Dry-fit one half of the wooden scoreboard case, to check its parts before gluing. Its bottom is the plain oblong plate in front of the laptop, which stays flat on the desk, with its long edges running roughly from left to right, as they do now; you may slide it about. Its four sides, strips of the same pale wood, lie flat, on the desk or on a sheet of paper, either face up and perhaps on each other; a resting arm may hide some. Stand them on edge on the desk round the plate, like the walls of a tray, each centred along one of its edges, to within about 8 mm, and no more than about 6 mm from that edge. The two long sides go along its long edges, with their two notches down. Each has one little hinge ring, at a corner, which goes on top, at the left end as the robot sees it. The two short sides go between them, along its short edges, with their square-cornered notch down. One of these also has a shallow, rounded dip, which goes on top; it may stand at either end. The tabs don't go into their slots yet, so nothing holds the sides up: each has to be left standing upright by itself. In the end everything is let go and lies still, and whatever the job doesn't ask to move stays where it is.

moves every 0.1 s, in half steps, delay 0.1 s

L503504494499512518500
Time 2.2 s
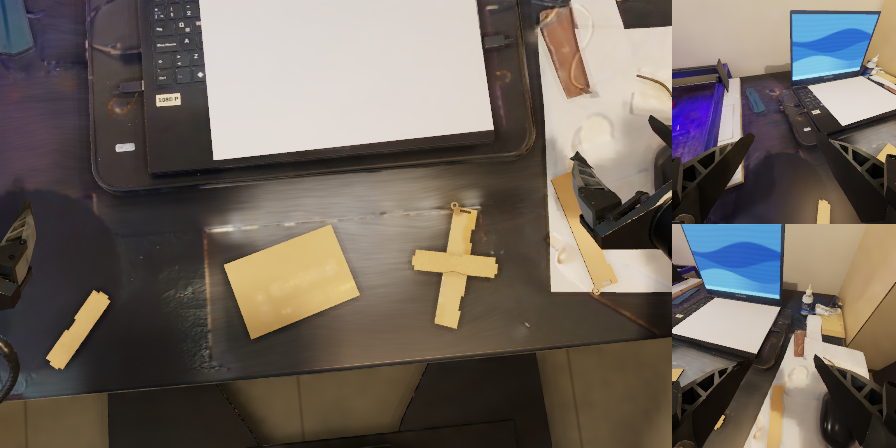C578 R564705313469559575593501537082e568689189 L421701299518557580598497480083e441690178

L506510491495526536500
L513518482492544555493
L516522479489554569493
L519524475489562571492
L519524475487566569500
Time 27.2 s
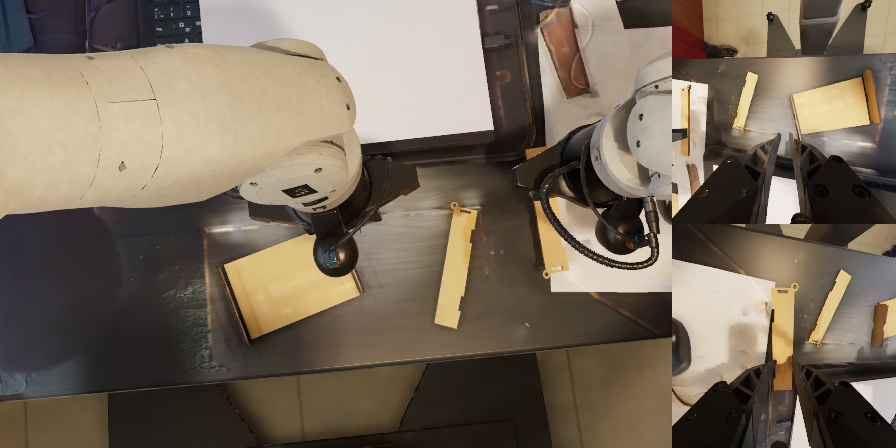C578 R549724306475597508404476488025e597598265 L505716296527596491404526489016e442598274

R381454527499540559490e548554474 L488418577506546426505
R390460522496534556490 L509458550507532440500
R401464518493530550490 L526494533506520454500
R430476513493520535490 L534516502500512476500
R456486508496510524490 L525526497497500493500e530508516
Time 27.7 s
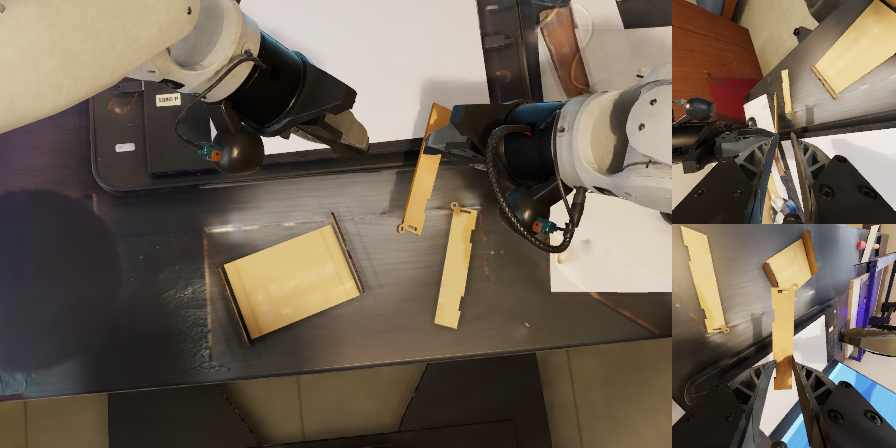C578 R521713312437575520427434518025e606608260 L507703309566572479431569522021e421611273

R481496505498506510490 L516516493e530488512
R494500499e507512497 L503506496
R499500496e507510495
R497500495
R496500497
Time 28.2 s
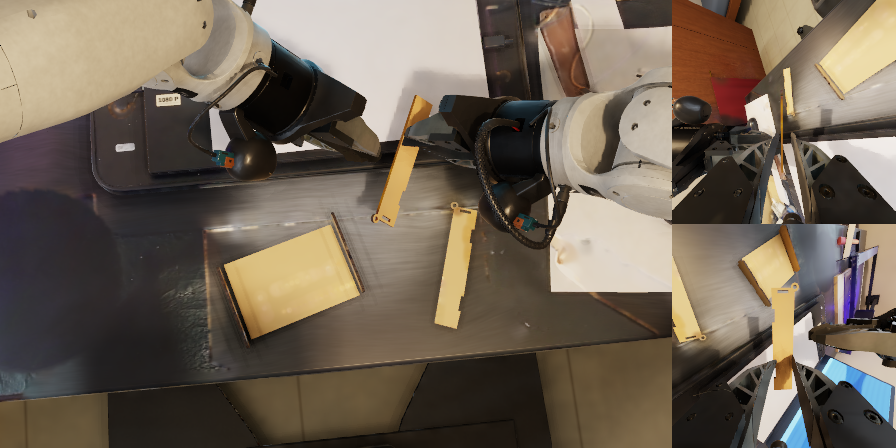C578 R518712314433571523433429521025e606611261 L509706308567571478432571521021e424613275

R498500498
R498500498
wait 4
L513514498
L525526497500502498500
L527532489
L525528488e542492514
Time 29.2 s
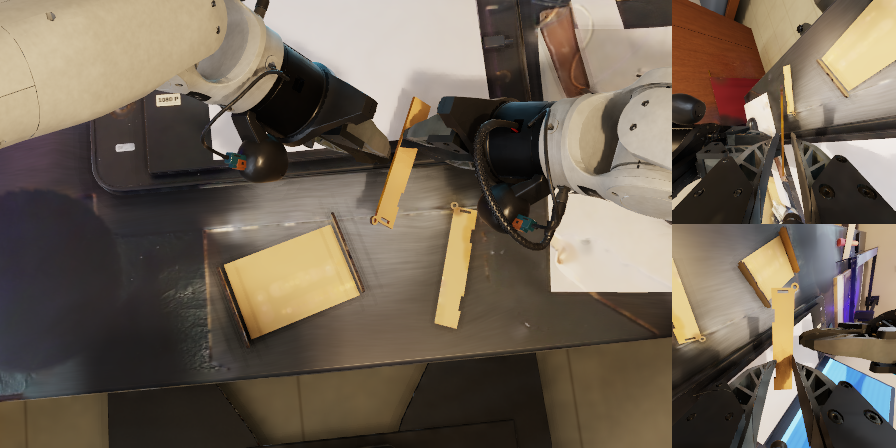C578 R517712313433571522433429521025e606611261 L513709308567571479433571522021e426614276

L514516492500500500479e543478510
L500506498501502504479
L498498502500500502492
hold
R500500500498500500517 Le522484502
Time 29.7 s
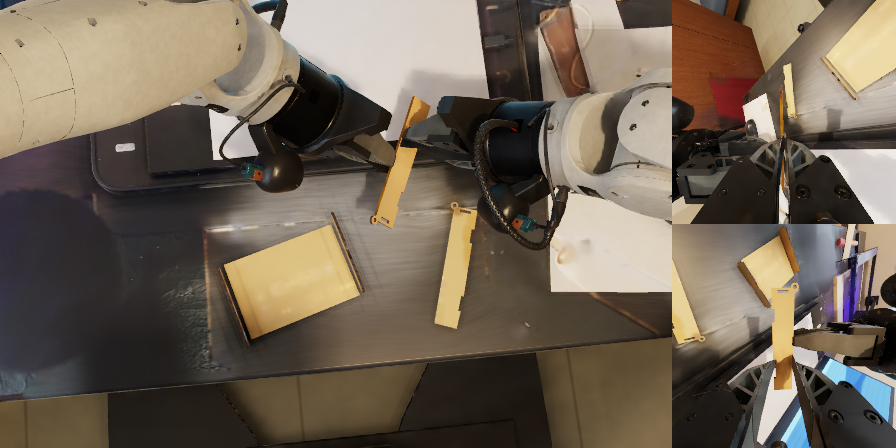C578 R517712313433571522433429521025e606611260 L515712307567571478433571522002e432612277

R500500500498500500517 Le526480503
R515486497500500500514
R527474495
R543492465493496472500 L479508492513510508499
R554514439488492443500 L460514484525522519499e518450489
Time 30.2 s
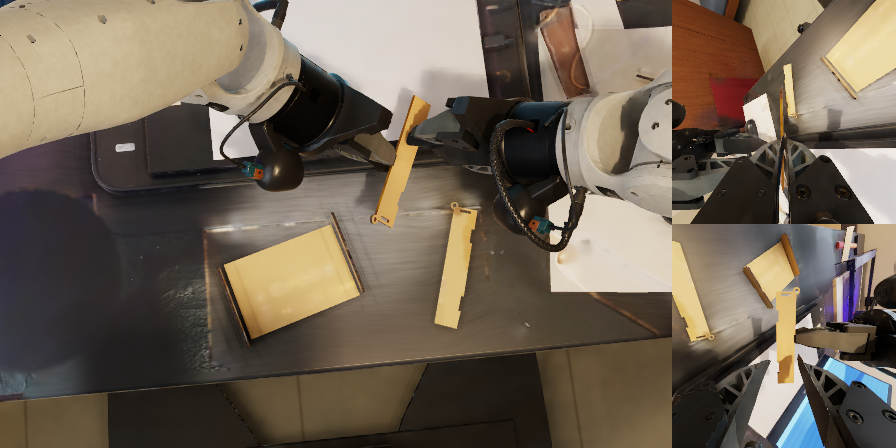C578 R522710311436574520429433522041e607609259 L514712307566572479432569524002e435608277

R541536424483488426500 L432518473540540534499e526424480
R531560420479486417500e392448600 L411522467552556546499
R519572430480484431500e386490607 L401522461549566552499
R509576443483488450500 L398522459543570555499
R506560471491494474500 L405530462531564553499
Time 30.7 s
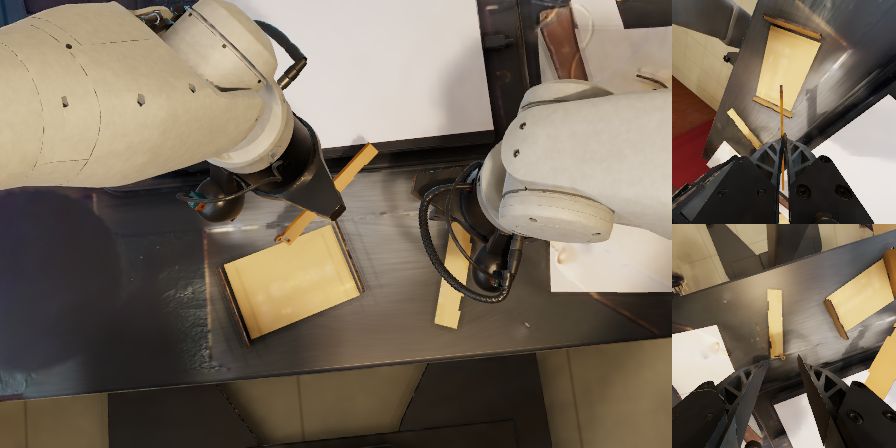C578 R532724294493600503402492520041e590600272 L494719300528596492438524575002e442594273

R498542491495498493500 L415538464521558549499
R500522502 L451540479509532528499
R500506500 L480538486498508510499e514524515
L489524496e498520512
L493510493
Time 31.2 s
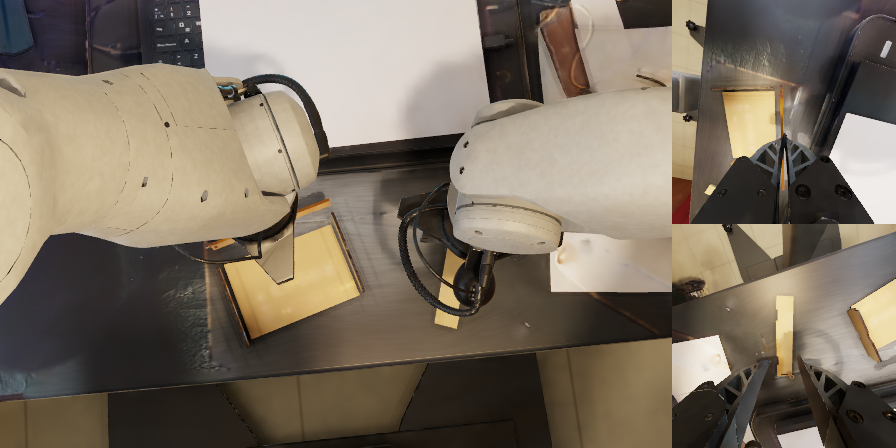C578 R533731291501600500402501519041e582604280 L482727295500600501463499593002e453591272

L494502497
L493502497
L491502494
L491502494
L494502497
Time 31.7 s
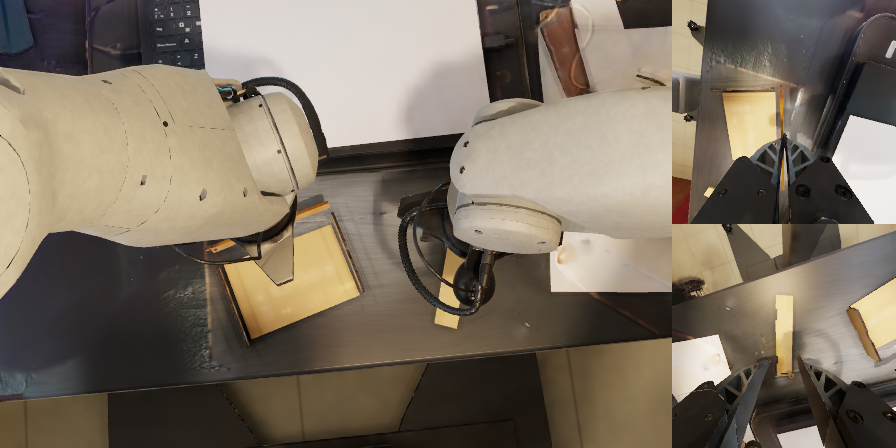C578 R533731292500600500402500519041e582603280 L481728295500600500463500593003e452592273

hold
hold
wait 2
R500514502 L500516502500500500509
R500528502 L500532502
R501534504 L501538496
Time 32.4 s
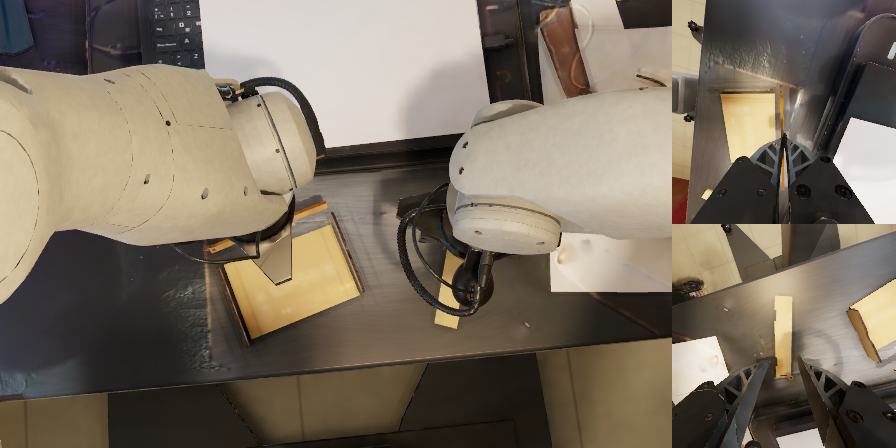C578 R532733292500600500402500519041e581604280 L481730295500600500462500593003e453593273

R502536502 L501534494
R502528502 L501524492
R502520500 L502516490
R502510502502498500495 L501510492
R502506502502498500495 L501510492
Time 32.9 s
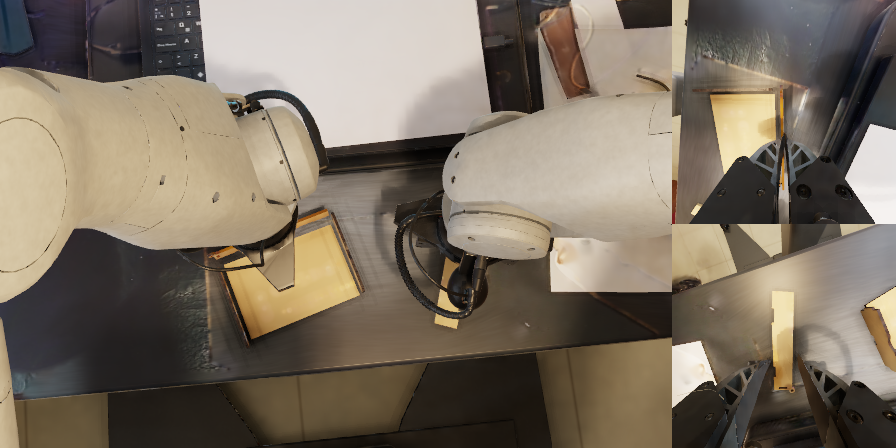C578 R532739292500600500402500519040e579609283 L481736295500600500462500593003e454598275

R502504502 L501508494
L499504496
hold
hold
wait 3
R500502500500500500464 L500500500500500500514
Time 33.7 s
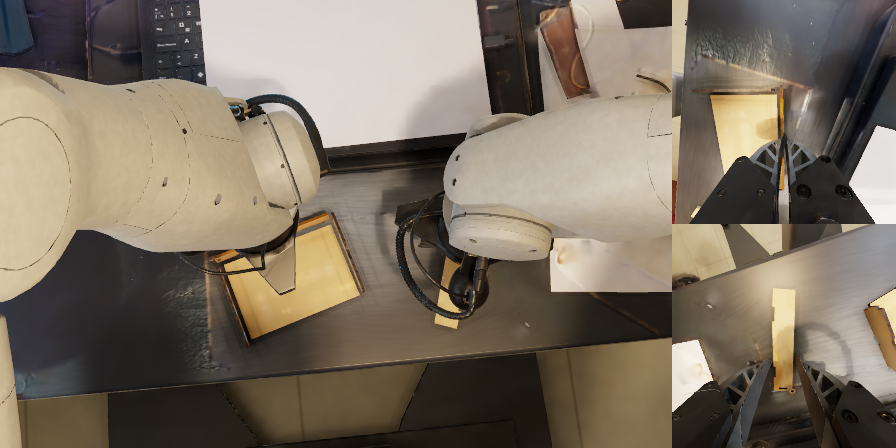C578 R533740292500600500402500518037e579609283 L481736294500600500462500593003e454598276

R500502500500500500464 L500500500500500500514
R500500500500500500475 L500500500500500500508
R500500500500500500475
R500480500500500500475 L500480500
R500460500 L500462500
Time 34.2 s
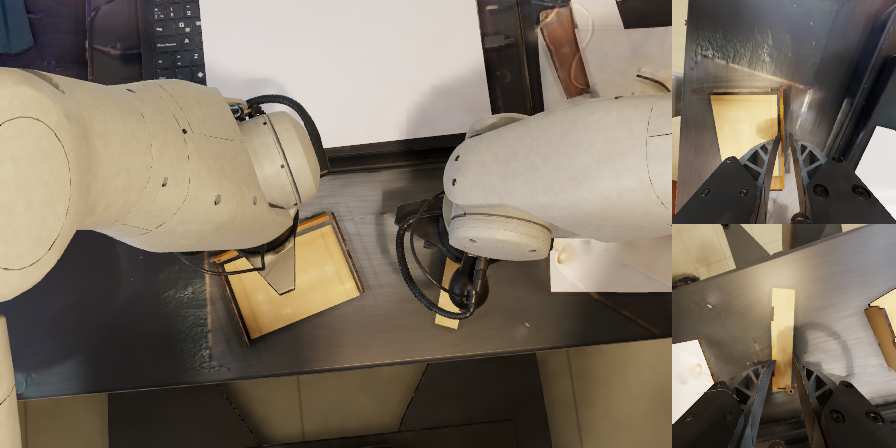C578 R533739292500600500402500518026e580609282 L481736294500600500463500593016e453597275

R480432521492484521490 L513430508504478489500
R460414541486468544490 L524408513508456479500
R452418574491460561490e576512455 L535414521508436467500
R444430583493454572490e559554476 L543430522506424458500
R449444578495462570490 L541442518498420455500
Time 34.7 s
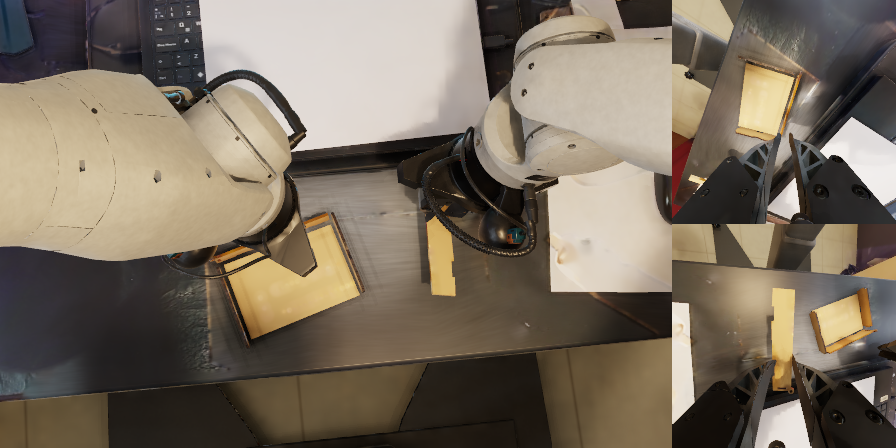C578 R523722300467593486407465492026e591606275 L487720295517598506432507573016e442588269

R455454569498468565490 L542446516493422452500e397514477
R469470547500480545490 L542450516487424451500e395530476
R477480534500488531490 L544452512479424447500
R488490518501494514490 L544454512474428444506
R497498507e484484509 L546454513470432442506
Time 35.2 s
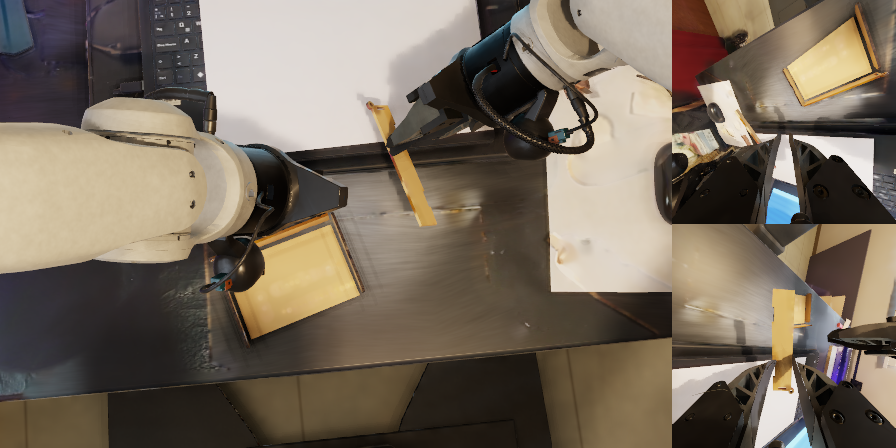C578 R514713312435571474434430473026e594620276 L498706300549585520413549510017e419592264

Re482474509 L552482518476450455500
R504498501 L558510519482468468500
L544526512489486484500
L529528506495498495500
Re486482508 L515514505
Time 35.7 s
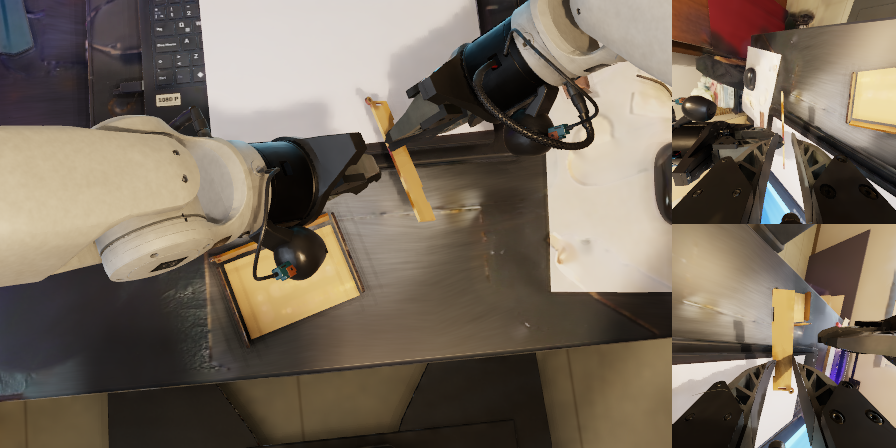C578 R514712313435571474434429473026e592618277 L510705304565571526434570474022e412604265

Re486482508 L508504501
L504498501
L504498503
L504498503
hold
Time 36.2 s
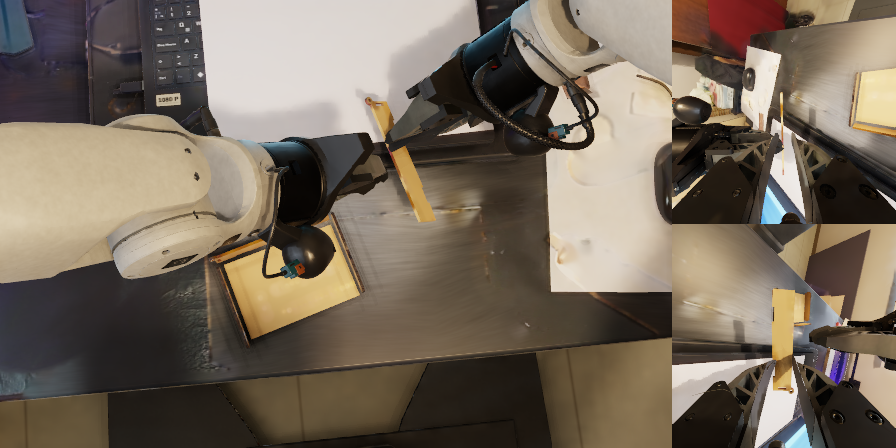C578 R514712313435571474434430473026e590616278 L511706304565571526434570473022e413605267

hold
hold
hold
hold
L511514504
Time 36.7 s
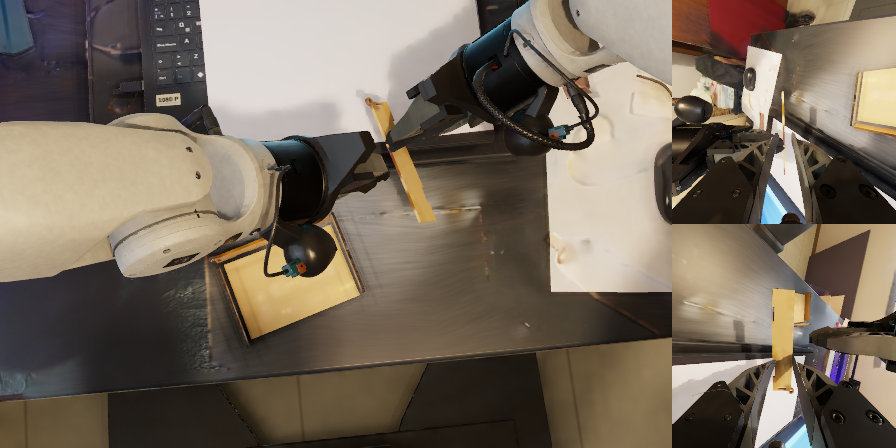C578 R514712313435571474434430473026e590616278 L511706304565571526434570473022e414606267

L525530507498500498500
L528534505
Re484484507 L522530504
Re482480509 L512514502498500500478e530494514
R504502501 L504504501500500500479e527482509
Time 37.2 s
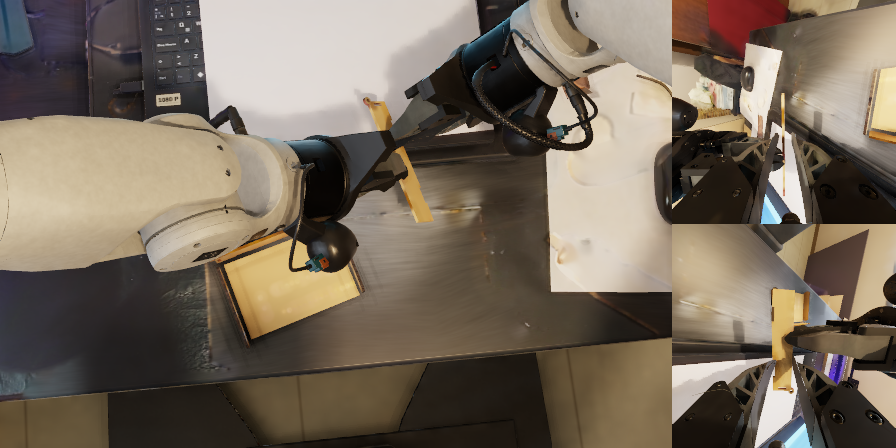C578 R514712313434571474435429473026e589615279 L517712306567570525435571472015e418610271

L498500502502500502492
L499500504
R500500500500500502516e482482507 L499498504
R500498500500500500516e478480508 L497498504e516484503
R517484507500500498513 L499498504e518482503
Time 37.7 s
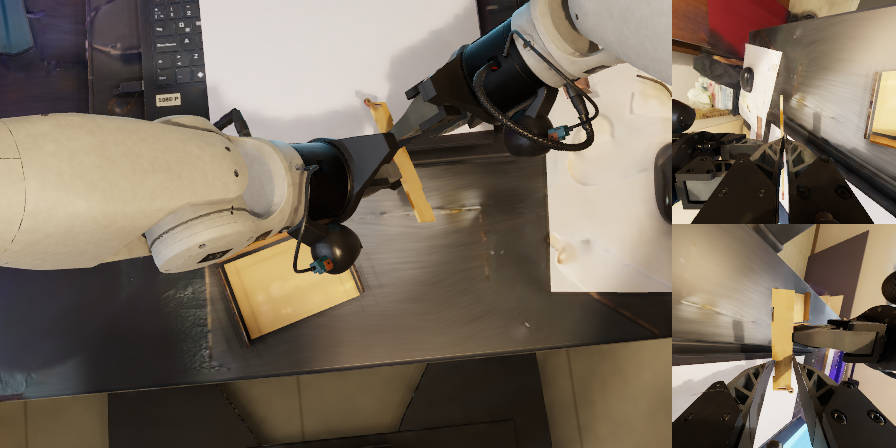C578 R514712313434570473435429473033e587613279 L517712306566570525435571472002e422608272

R530468512
R534464516 L492504486485488503499
R531468518 L485508473470474507499
R518482512e483472503 L476510457455454514499
R505492507e474474509 L468514445444438518499e501484494
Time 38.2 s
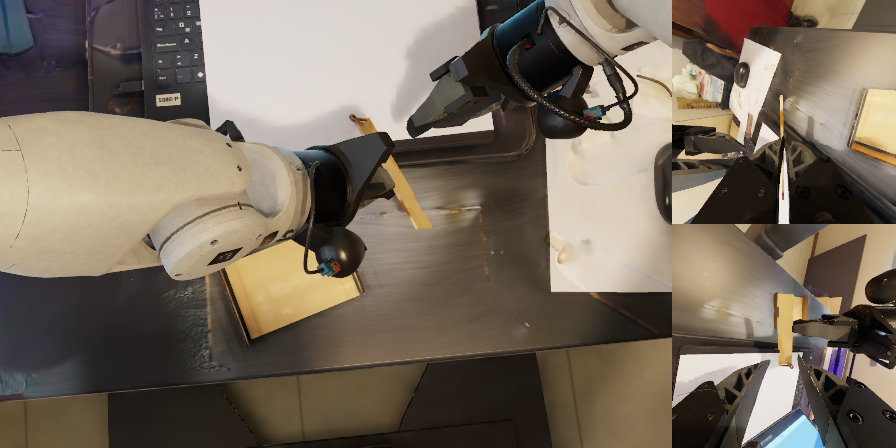C578 R520706315434571473435429473041e589609277 L514714302559578523438562452002e422606272

L467512435445432520499
L463514434449428525499
L468516433454424526499
Re476482508 L468520433460422527499
Re474482509 L474518434469430527499
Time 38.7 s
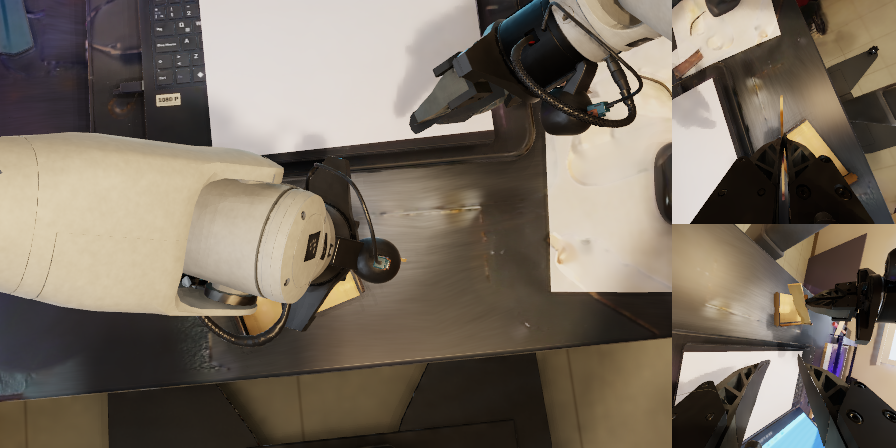C578 R520705315434571474435429473041e586606278 L504718287526596512483517403002e423607273

R506502501 L475518438473436525499e533520518
L478528445479442525499e559494521
L469538458486444530499
Re478488508 L476540477494470521499
Re476486508 L489540492500494508499e551486512
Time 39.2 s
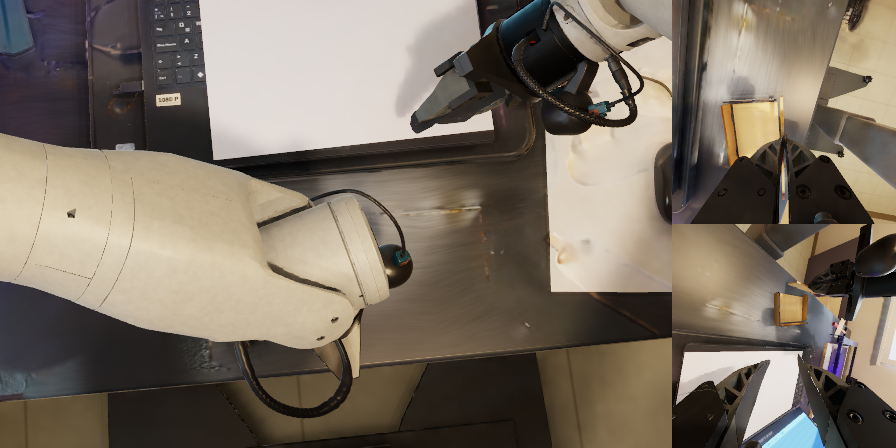C578 R520705315434571474435429473041e584604279 L498724274503600500536499407002e430612277

L492526499e538480505
L485508505503502507499
L491502506
L491502502
L489502502
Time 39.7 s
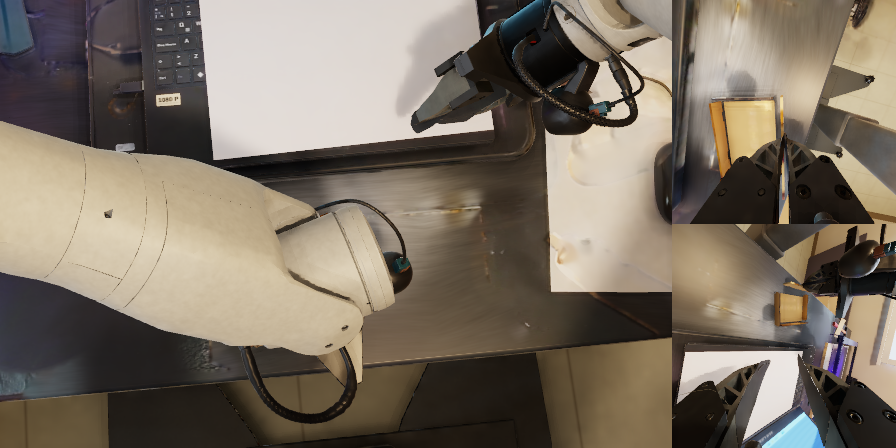C578 R521705316435571474434430473041e581603280 L498728273502600499537499407002e435611278

L489502502
L494502501
hold
hold
hold
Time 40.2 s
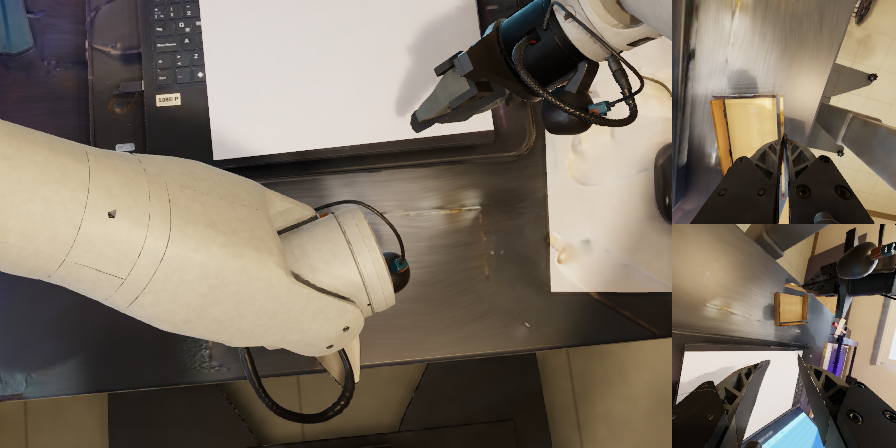C578 R521705316435571474434429473041e581603280 L497728274500600500537500407002e437611278

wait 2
L506502501500502500509
L510506502
L508520501e540486503
L504530499e548486505
L495530505
L497530504
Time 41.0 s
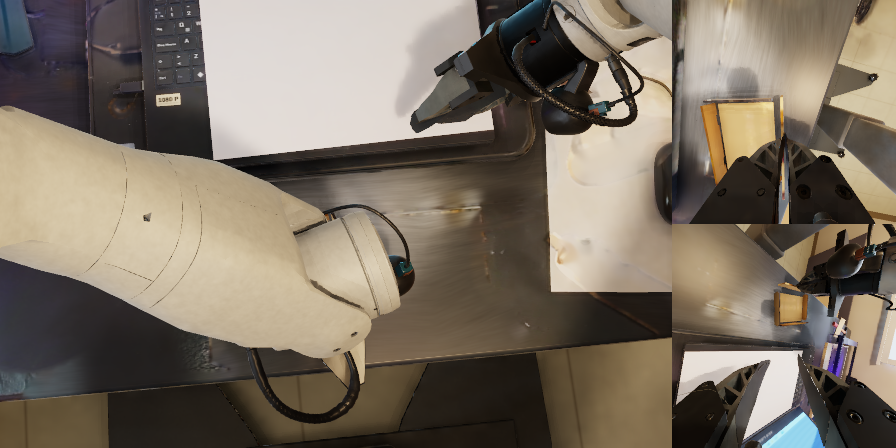C578 R521705316435571474434429473041e581603280 L498732274501600500537500407003e443609279

L500522502e528496501
L497514504e533484500
L496506511
L499506508
L502504502
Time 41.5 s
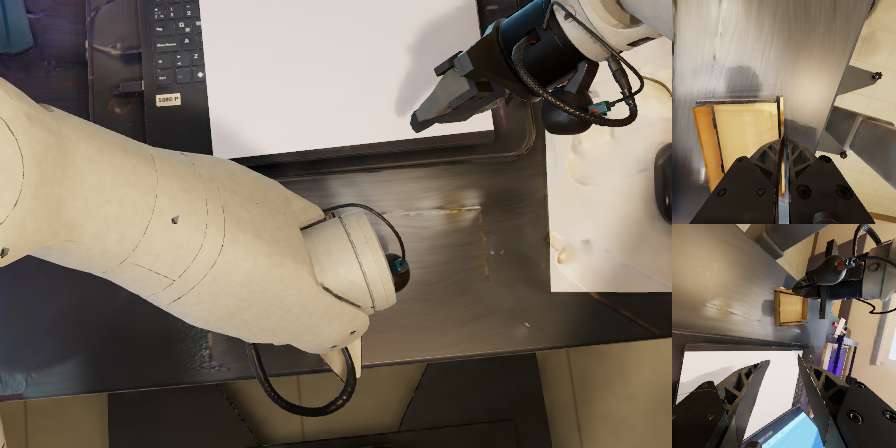C578 R521705316435571474434429473041e581603280 L498736275500600500537500407003e447608279

Le514494499
Le513494498
hold
hold
hold
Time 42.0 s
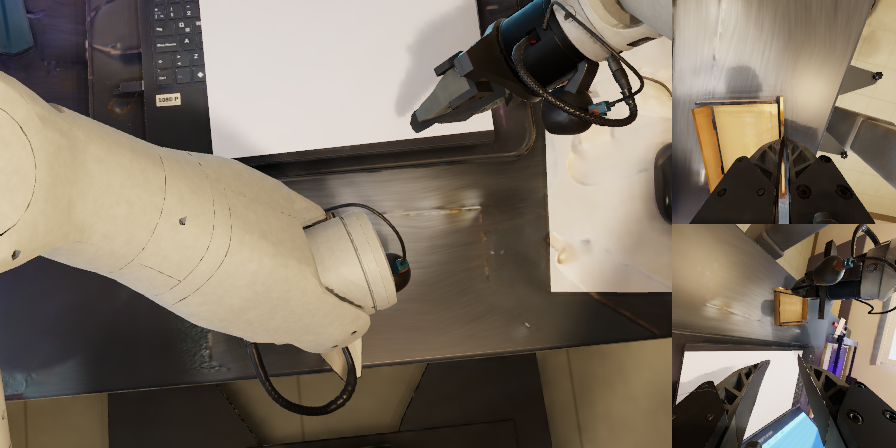C578 R521705316435571474434429473041e581603280 L498737275500600500536500407003e449608279

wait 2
L500500500500500500514
L500500500500500500514
L500500500500500500508
Le514490499
L500484500e514474492
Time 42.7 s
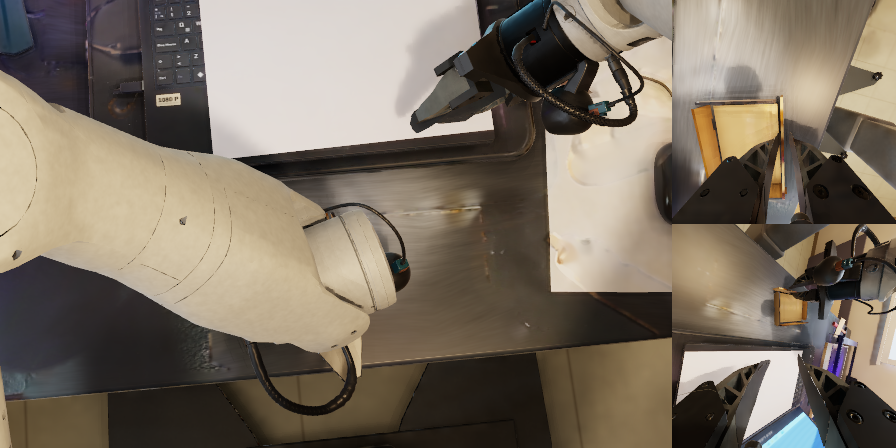C578 R521705316435571474434429473041e581603280 L498737275500600500537500407016e449607278

L498466502
L489438496
L477416492
L448418484502500500514
L425428476502500498514
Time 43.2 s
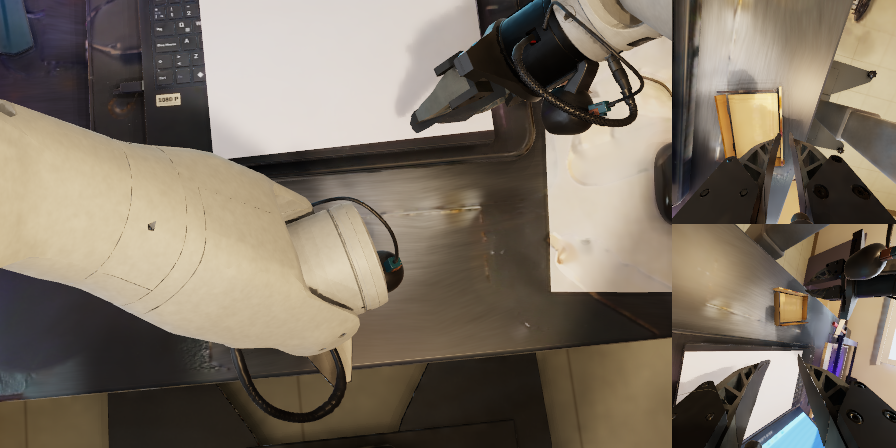C578 R521705316435571474434429473041e581603280 L494724273500600500536500407019e445596274

L422444473500498500515
L431452479500498500508
L452468485500498500507e440476460
L467478490e456488472
L487490494
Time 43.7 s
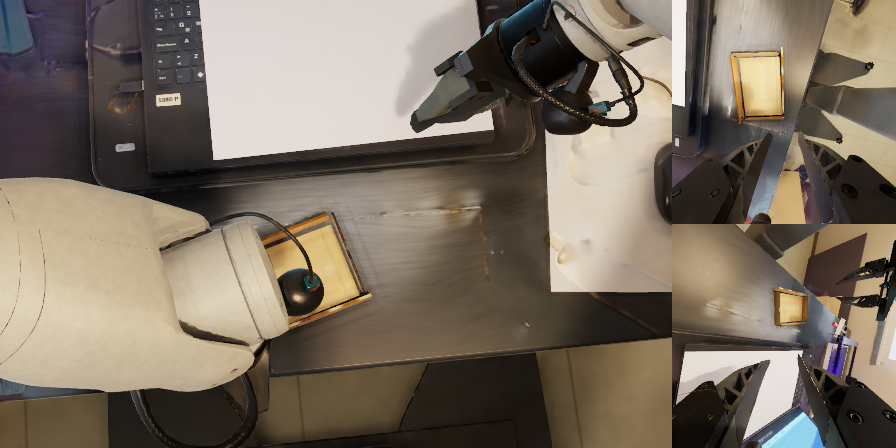C578 R521705316435571474434429473041e581603280 L478712268499600500536500407039e429584263

L497496495
hold
hold
hold
hold
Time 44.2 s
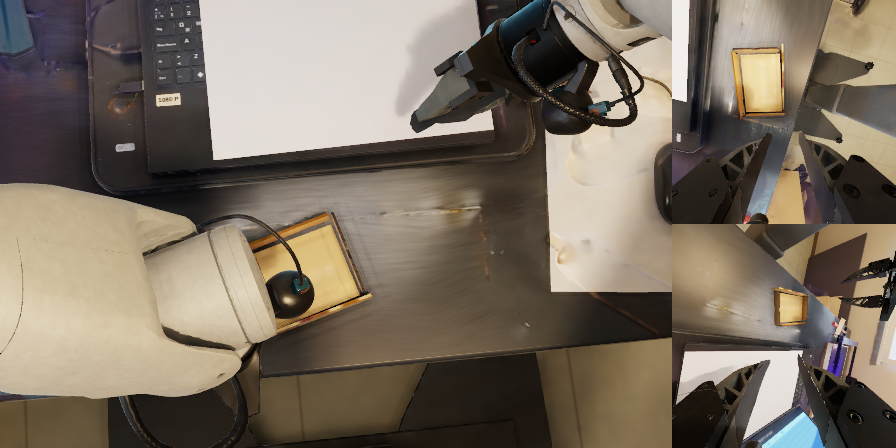C578 R521705316435571474434429473041e581603280 L477711267499600500537500407040e427584262

hold
hold
hold
hold
hold
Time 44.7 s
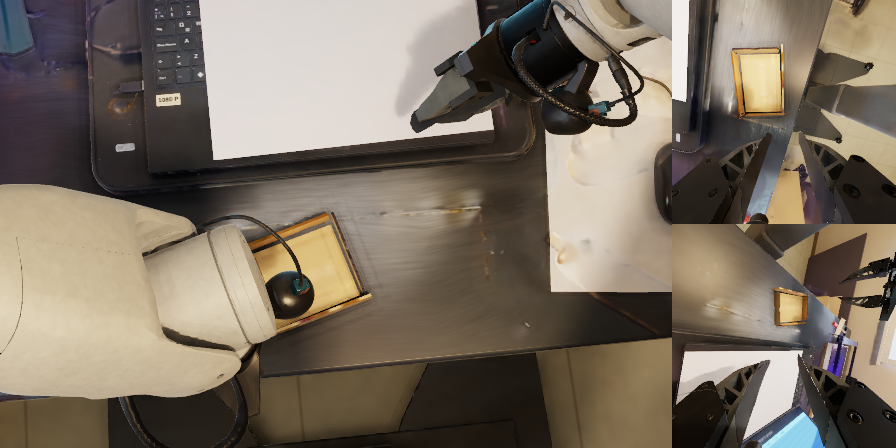C578 R521705316435571474434429473041e581603280 L477711267500600500537500407040e427584262

hold
hold
hold
hold
hold
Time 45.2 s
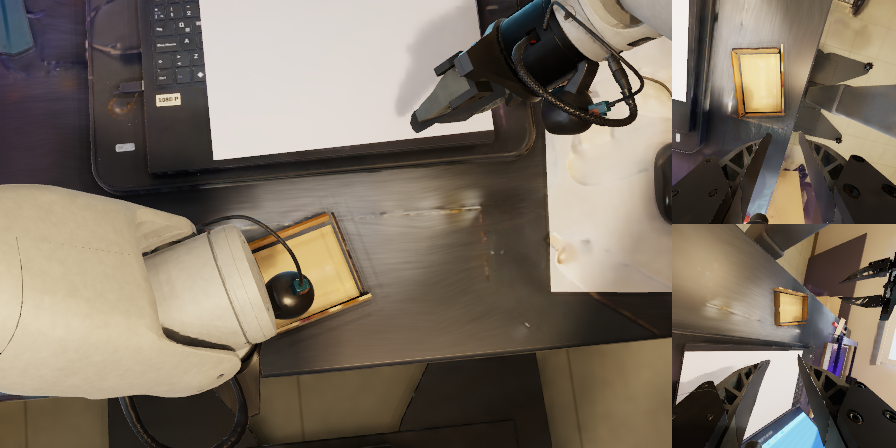C578 R521705316435571474434429473041e581603280 L477711267500600500537500407040e427584262

done
